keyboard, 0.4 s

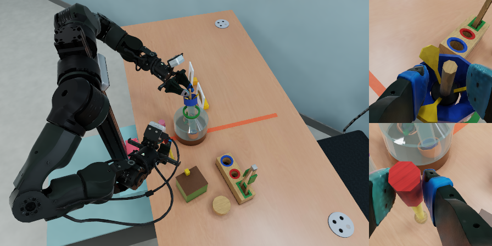R -56 684 411, 41 46 79, 89 0 -46, 16. L 17 713 635, 78 23 -58, -52 -26 -81, 24. Camera 922, 0 82 57, 100 0 0

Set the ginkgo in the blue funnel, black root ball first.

R> x16 L> a25 r9 w20
